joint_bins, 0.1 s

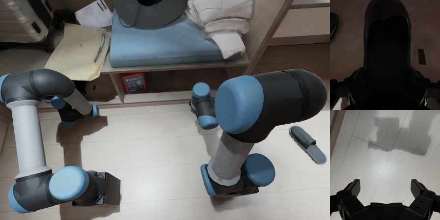R joints -174 -76 144 -159 -95 74, 339 -198 212, 3 -7 -100, -93 -37 0, 85. L joints -169 -19 101 -216 -98 8, 668 578 50, 70 0 -71, -1 -100 0, 75. Camera -108 -2 1175, 46 -2 -89, -6 -100 -1

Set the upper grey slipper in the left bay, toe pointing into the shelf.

128 128 128 128 128 128 255 128 128 128 128 128 128 106
